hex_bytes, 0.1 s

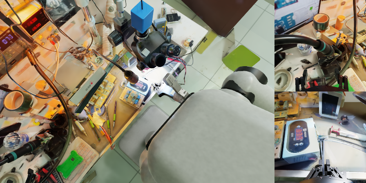R 102 810 253, -66 55 51, 62 0 79, 10. L -416 614 -153, -37 60 71, 88 -2 48, 70. Camera 824, 0 96 26, 100 0 0

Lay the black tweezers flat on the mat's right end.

7F68027FC7FC7F47FFFFF800800800800800800000
